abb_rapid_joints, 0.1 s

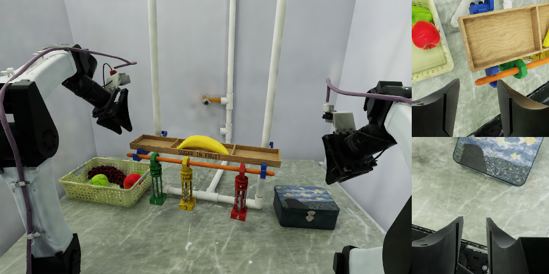R joints -21 48 65 -71 -24 -29, 181 -316 233, 65 19 -74, 29 -96 1, 25. L joints 6 90 107 -76 35 16, 330 261 307, 50 -51 -70, -42 -85 32, 43. Camera -321 -11 520, 94 3 -35, 3 -100 0
T_ROB_R: MoveAbsJ [-20.8,48.0,64.6,-71.3,-24.0,-29.4], vmax, fine, tool0;
T_ROB_R: g_MoveTo 25.0;
T_ROB_L: MoveAbsJ [6.1,90.4,107.0,-75.9,34.8,16.4], vmax, fine, tool0;
T_ROB_L: g_MoveTo 43.2;

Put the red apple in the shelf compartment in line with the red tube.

T_ROB_R: g_MoveTo 25.3;
T_ROB_L: MoveAbsJ [10.4,92.1,105.4,-73.2,35.0,6.4], vmax, fine, tool0;
T_ROB_L: g_MoveTo 43.5;
